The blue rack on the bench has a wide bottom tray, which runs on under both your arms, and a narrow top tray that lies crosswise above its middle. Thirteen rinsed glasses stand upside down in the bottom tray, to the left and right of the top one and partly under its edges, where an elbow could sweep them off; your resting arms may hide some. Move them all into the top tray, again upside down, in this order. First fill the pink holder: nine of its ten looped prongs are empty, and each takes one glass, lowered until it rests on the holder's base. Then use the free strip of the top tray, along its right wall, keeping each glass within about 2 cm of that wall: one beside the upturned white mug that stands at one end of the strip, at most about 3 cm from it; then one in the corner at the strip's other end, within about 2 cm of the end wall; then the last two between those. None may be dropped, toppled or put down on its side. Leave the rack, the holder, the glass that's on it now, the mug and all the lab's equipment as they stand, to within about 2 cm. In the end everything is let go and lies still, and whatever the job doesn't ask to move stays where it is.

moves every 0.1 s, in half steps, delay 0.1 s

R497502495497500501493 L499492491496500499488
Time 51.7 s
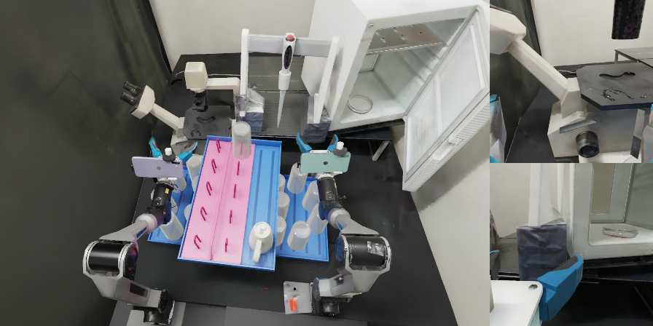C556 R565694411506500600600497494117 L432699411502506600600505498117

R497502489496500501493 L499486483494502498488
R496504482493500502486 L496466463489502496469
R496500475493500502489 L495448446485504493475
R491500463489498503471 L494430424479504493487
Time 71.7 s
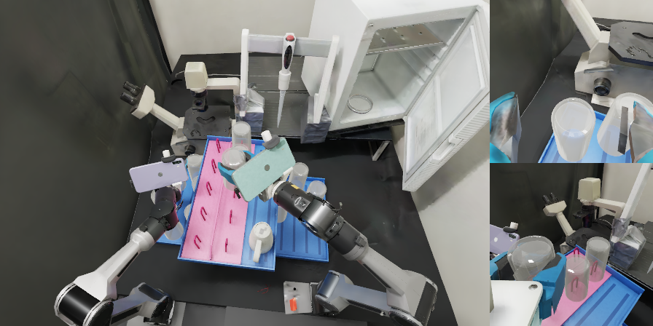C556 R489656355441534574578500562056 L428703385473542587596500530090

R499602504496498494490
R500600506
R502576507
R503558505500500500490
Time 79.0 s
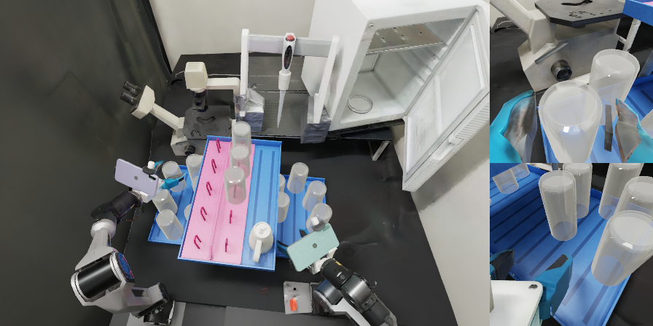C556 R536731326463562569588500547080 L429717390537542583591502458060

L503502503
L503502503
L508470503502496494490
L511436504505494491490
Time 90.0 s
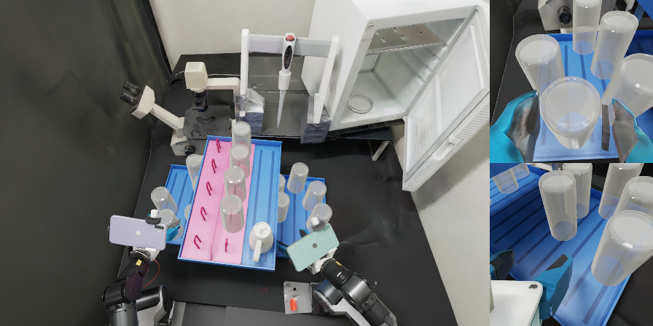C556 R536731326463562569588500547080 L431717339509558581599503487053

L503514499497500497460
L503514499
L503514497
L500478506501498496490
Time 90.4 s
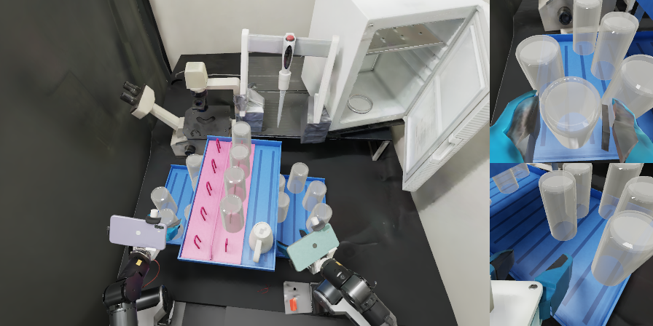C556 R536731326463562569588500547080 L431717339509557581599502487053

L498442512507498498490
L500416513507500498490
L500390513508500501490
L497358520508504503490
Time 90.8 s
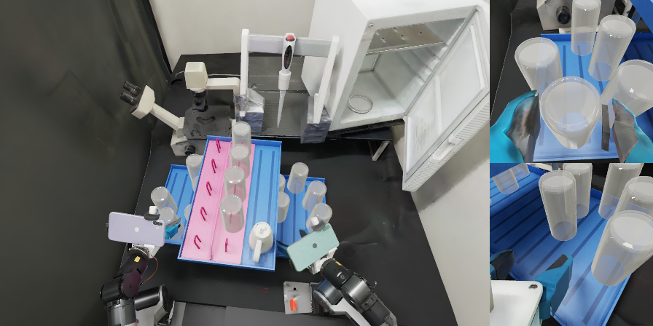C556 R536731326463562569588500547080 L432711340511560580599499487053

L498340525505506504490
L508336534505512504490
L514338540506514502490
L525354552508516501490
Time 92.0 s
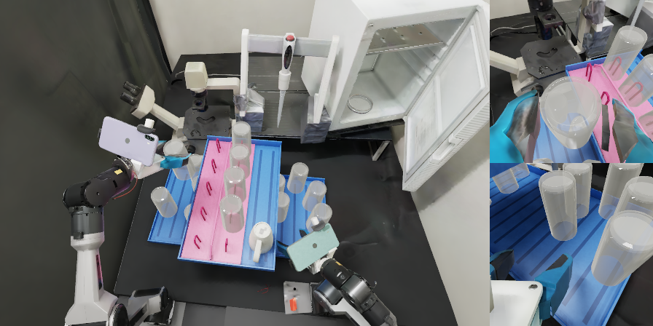C556 R536731326463562569588500547080 L451660376541555573589495454053

L596390593528534490490
L594410578528534492490
L592424566527534494490
L574444544524528497490
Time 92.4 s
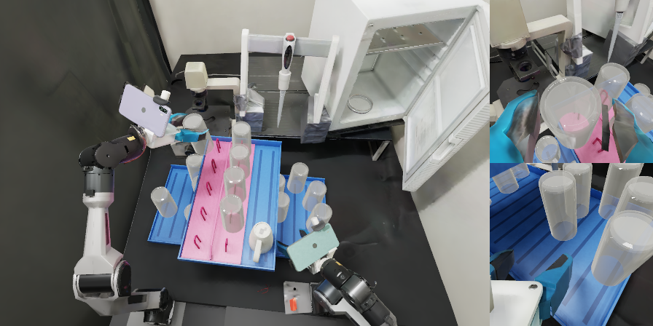C556 R536731326463562569588500547080 L465654392556548567578495438053

L556452527522522499490
L532450511517514499490
L516442501518508497490
L509438492518504497490
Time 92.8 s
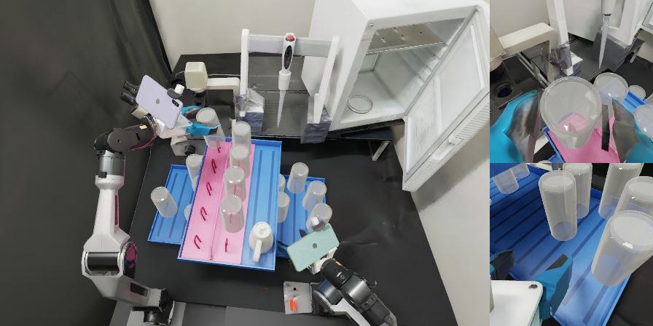C556 R536731326463562569588500547080 L471656397562547563572497431053

L508440488516502497490
L506442489516502497490
L506442489516502497490
L506446489513500498490
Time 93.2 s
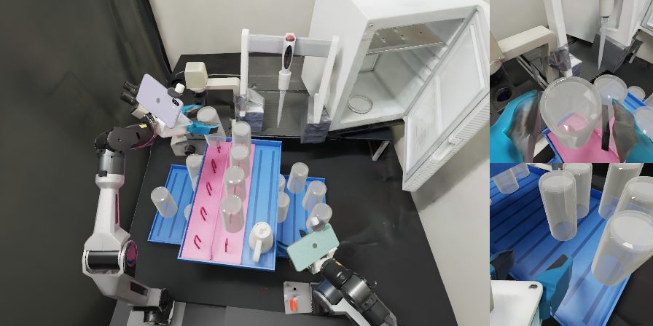C556 R536731326463562569588500547080 L472654397563546563572497430053

L501456490511500497490
L500470494509500499490
L498488499
L498500506
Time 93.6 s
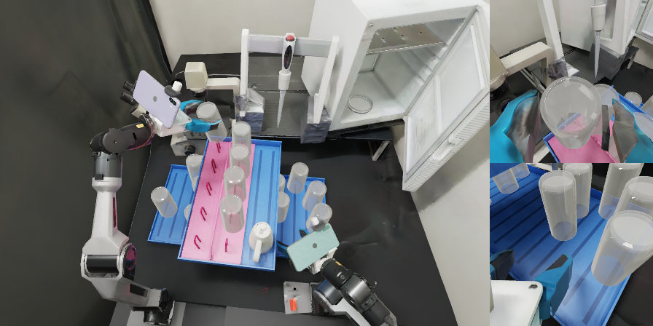C556 R536731326463562569588500547080 L473648395564542565571501430053

L496506505
L497506503
L499506504
L499506504
L499506504
L499506504
L499506502
L499506502
L499506502
L499506502
L499504502
L499504502
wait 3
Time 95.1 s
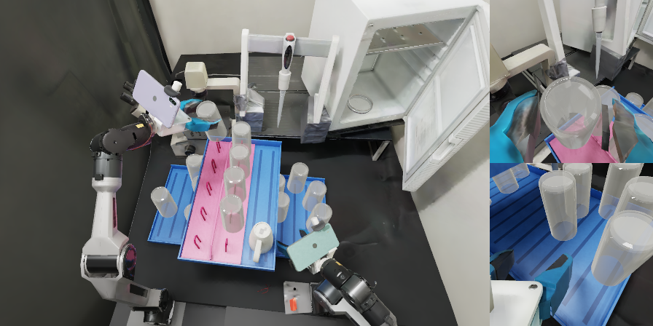C556 R536731326463562569588500547080 L472648396563542565571501430053

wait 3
L501512498497502503490
L501522496495502509490
L505552497491504516490
L509576497487504521490
L513584500485502520490
L514590503484500518490
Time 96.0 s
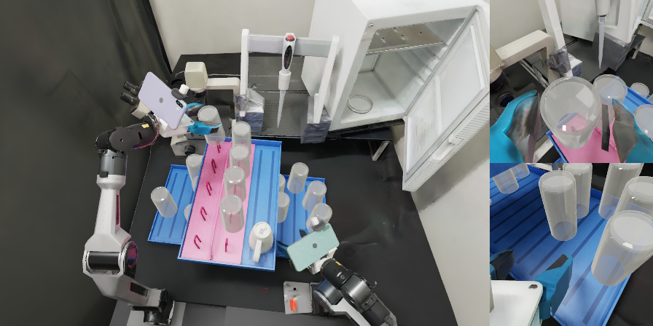C556 R536731326463562569588500547080 L473657397560551562570505429053

L511582504485498512490
L507572504489498509490
L503550505494496504490
L501534504
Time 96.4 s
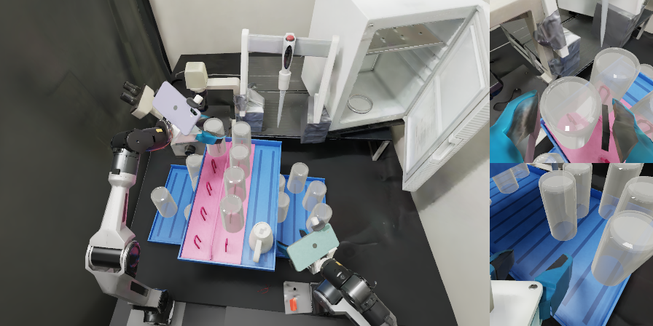C556 R536731326463562569588500547080 L475670397556559558570504429053

L499520502
L499516496
L499516491497500501521
L501514490497502503521
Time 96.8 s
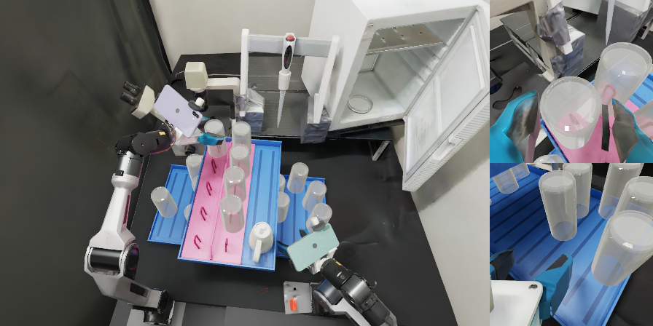C556 R536731326463562569588500547080 L475671399555557561572504431055

L501514490495502503517
L502516488495502503500
L502516488495502503500
L502516488495502503500
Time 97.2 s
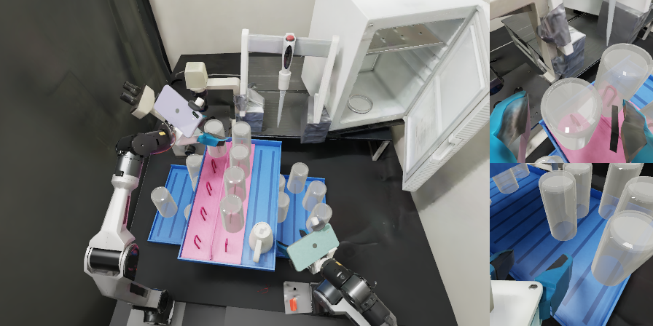C556 R536732326463562569588500547080 L475671399555557561572505431072

L502516488495502503500
L499514489
L499512491
L491500484
L480488477
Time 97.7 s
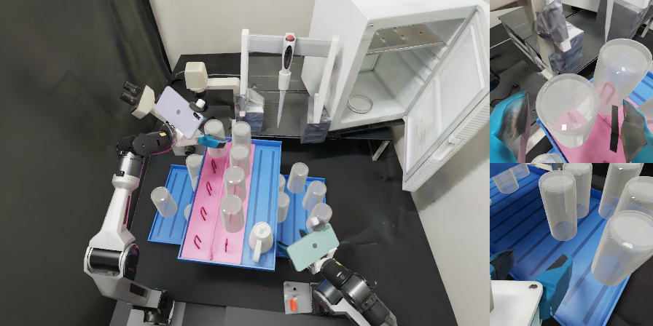C556 R536732326463562569588500547080 L475673397555559559571504430072

L461478460497496501500
L442474447497494501500
L417494420491486501510
L401518400487480502510
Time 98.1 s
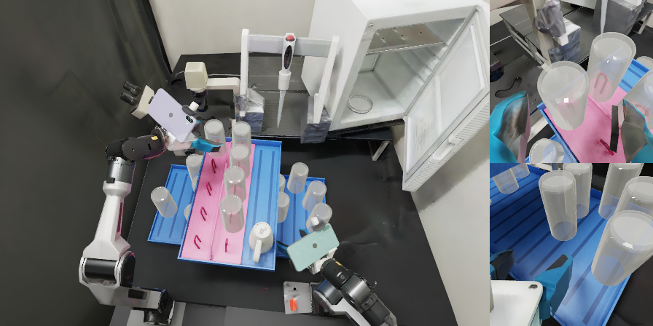C556 R536732326463562569588500547080 L467669389553560560573504432077

L392550386485472501508
L390572381484468503500
L389590383486462504500
L389598385489458507500
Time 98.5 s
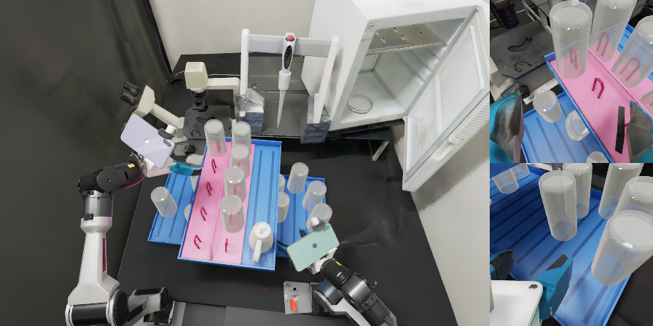C556 R536732326463562569588500547080 L450679368542566562583501444085

L401598391492456506500
L408592402496456507500
L426586412500460506500
L437582418503464505500
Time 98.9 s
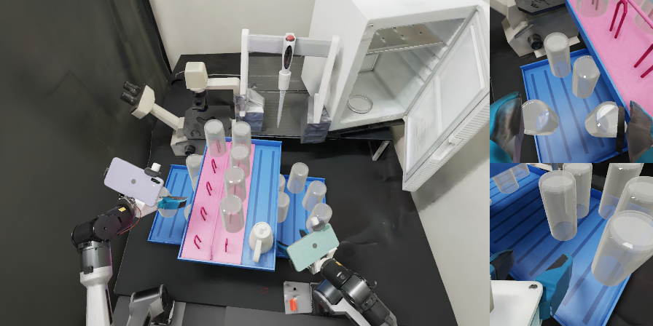C556 R536732326463562569588500547080 L436695348524571566593502463085

L455564439503472505500
L470546458503480505500
L483520482503490503500
L488504498504494501500
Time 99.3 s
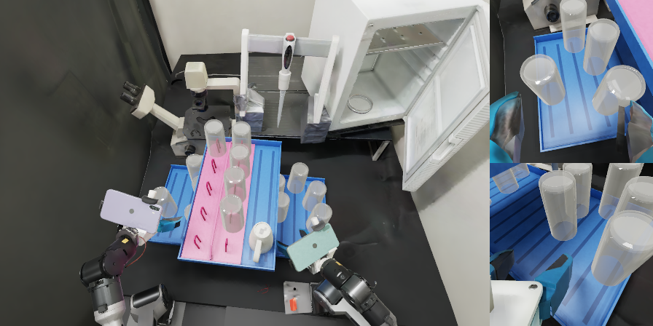C556 R536732326463562569588500547080 L432705338514571569597506475085

L491496508
L497496508
L497496508
L497496508
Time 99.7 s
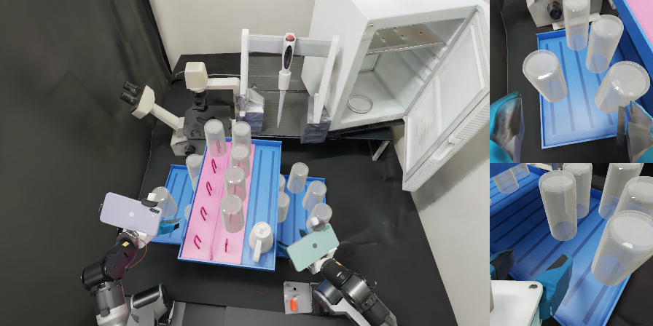C556 R536732326463562569588500547080 L431705338513570570597506475085

L497494508
L498496506
L499498504
hold
